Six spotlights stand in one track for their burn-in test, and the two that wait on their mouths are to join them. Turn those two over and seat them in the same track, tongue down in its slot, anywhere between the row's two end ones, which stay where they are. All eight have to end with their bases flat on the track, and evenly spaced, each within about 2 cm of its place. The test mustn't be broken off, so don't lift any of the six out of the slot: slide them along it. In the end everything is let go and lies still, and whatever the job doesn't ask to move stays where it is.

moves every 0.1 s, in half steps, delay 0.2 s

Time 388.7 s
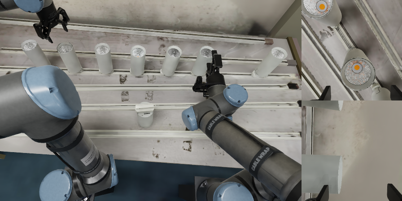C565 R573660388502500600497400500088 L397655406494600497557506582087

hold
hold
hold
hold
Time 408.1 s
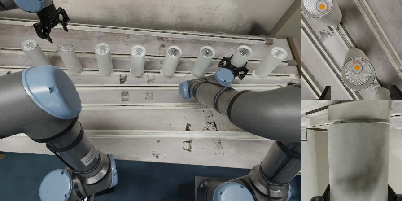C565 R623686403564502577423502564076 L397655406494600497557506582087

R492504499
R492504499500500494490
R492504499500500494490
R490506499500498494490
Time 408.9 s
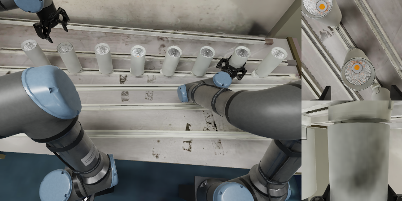C565 R622687403565499576424506564076 L397655406494600497557506582087

R496504500
R496504500
R496504500
R496504498
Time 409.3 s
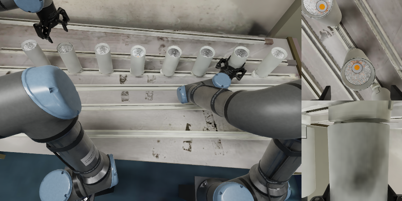C565 R621687403565498576424507565076 L397655406494600497557506582087

R498504498
R498504498
R498504498
R498504498500498500514
R498504498500498500512
R498504498500498500512
R496504498498498498512
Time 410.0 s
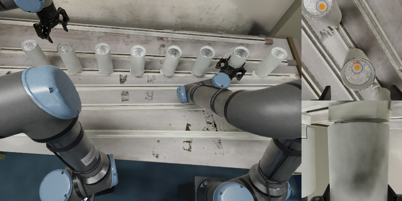C565 R621687403565498576424507565076 L397655406494600497557506582087

R489486491498500500508
R481470483
R464434466
R449404453
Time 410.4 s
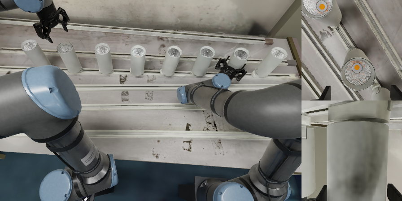C565 R621687402564498577424508564088 L397655406494600497557506582087

R440382444
R436370440
R442378446
R449388453
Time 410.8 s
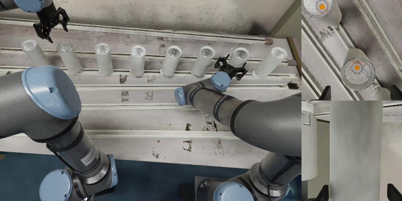C565 R615675397564498576424508564088 L397655406494600497557506582087

R461414462
R470436472
R481460481
R487476489
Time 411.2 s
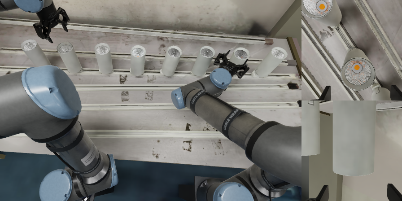C565 R609663392564498576424508564088 L397655406494600497557506582087

R494488494
R496494496
R498496498
hold
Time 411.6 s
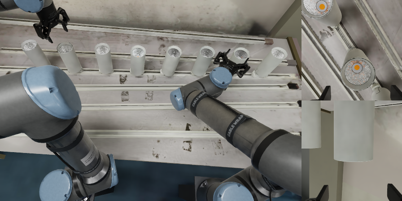C565 R608660390564498576424508564088 L397655406494600497557506582087

hold
hold
hold
hold
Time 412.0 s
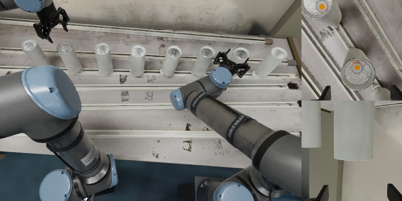C565 R608660390564498576424508564088 L397655406494600497557506582087

hold
hold
hold
hold
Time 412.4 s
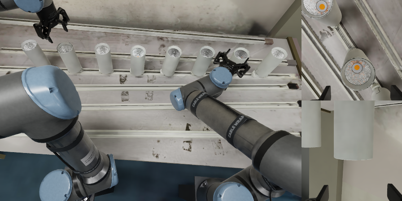C565 R608660390564498577424508564088 L397655406494600497557506582087

hold
hold
hold
hold
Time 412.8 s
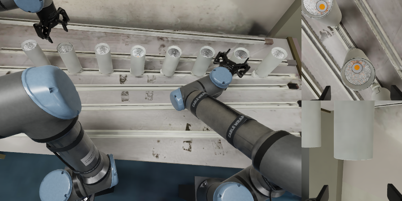C565 R608660390564498577424508564088 L397655406494600497557506582087

done
